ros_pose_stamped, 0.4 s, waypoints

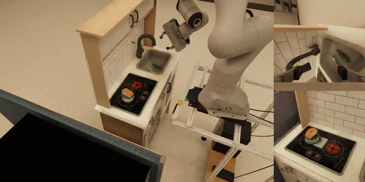R 359 -367 167, 70 50 -52, -56 -7 -82, 75. Camera 96 663 825, 28 -63 -73, -91 -41 0
pose: {position: {x: 0.3593, y: -0.3670, z: 0.1666}, orientation: {x: -0.713, y: 0.500, z: -0.163, w: 0.463}}
gripper: {position: 0.0750}

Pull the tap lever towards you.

pose: {position: {x: 0.4428, y: -0.3486, z: 0.1492}, orientation: {x: -0.682, y: 0.530, z: -0.183, w: 0.470}}
gripper: {position: 0.0777}
